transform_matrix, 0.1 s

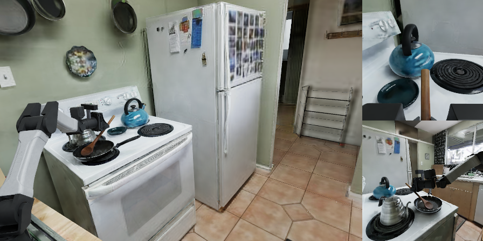R 579 354 115, 98 14 -15, 14 -99 -4, 13. Camera -77 -600 496, 78 52 -33, 53 -84 -7
matrix: 0.150 0.136 0.979 0.579 -0.022 -0.990 0.141 0.354 0.988 -0.042 -0.146 0.115; gripper: 0.013

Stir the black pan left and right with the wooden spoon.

matrix: 0.149 -0.049 0.988 0.579 0.031 -0.998 -0.054 0.320 0.988 0.039 -0.147 0.113; gripper: 0.000
